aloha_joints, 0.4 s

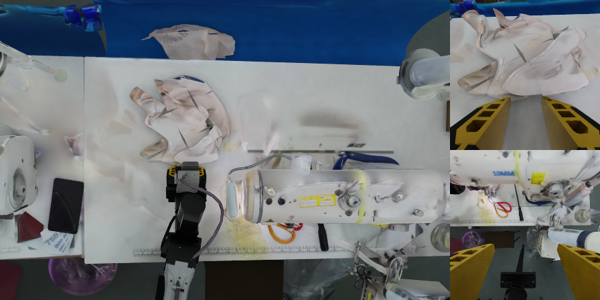R joints -14 76 97 -83 -6 -12, 274 -278 304, 48 0 -88, 0 -100 0, 94. L joints -12 132 87 4 -9 -8, 584 136 26, 76 1 -65, 0 -100 0, 45. Camera 677 148 1107, -4 -11 -99, 1 -99 11
[-0.202, 2.298, 1.510, 0.068, -0.157, -0.140, 0.48, -0.240, 1.330, 1.695, -1.447, -0.108, -0.206, 1.00]

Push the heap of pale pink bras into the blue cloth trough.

[-0.164, 2.448, 1.701, 0.134, -0.117, -0.081, 0.47, -0.240, 1.330, 1.695, -1.447, -0.108, -0.206, 1.00]
